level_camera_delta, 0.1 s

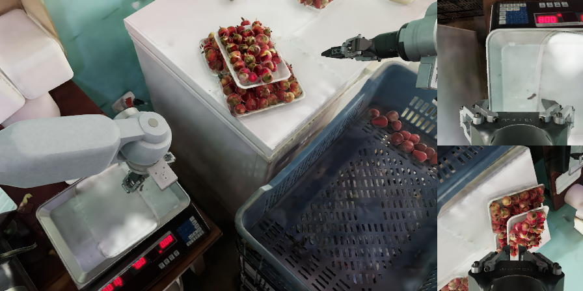R 245 608 555, -58 68 45, -81 -52 -27, 13. L -179 851 353, -12 98 14, -77 0 -64, 96. Camera 979, 0 88 47, 100 0 0

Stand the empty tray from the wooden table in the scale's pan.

R500500500500500500501 L498475503500500500496
